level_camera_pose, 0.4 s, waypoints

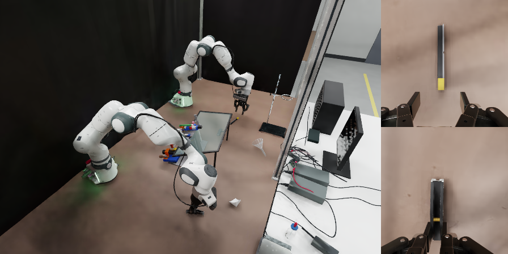R 5 1097 697, -26 97 3, -9 1 -100, 16. L 442 1059 1653, -17 97 -19, -75 0 67, 62. Camera 1122, 0 60 80, 100 0 0
R501774424474597503491501400016 L611765663483597481425500567062

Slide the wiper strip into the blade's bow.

R501774424474597503491501400000 L609770662483597481425500566062
